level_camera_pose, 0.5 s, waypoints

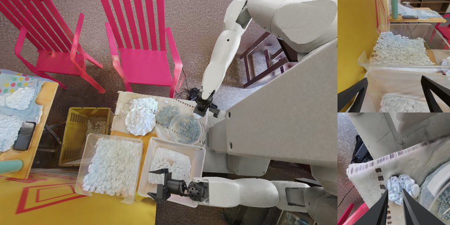R 202 837 217, 13 99 -7, -48 0 -88, 23. L -83 694 -159, -93 36 6, 6 -1 100, 89. Camera 875, 0 97 25, 100 0 0
R550709304513599493452500412023 L479674210407536506506499600089

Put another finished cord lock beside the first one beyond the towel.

R550714305514599493452500412023
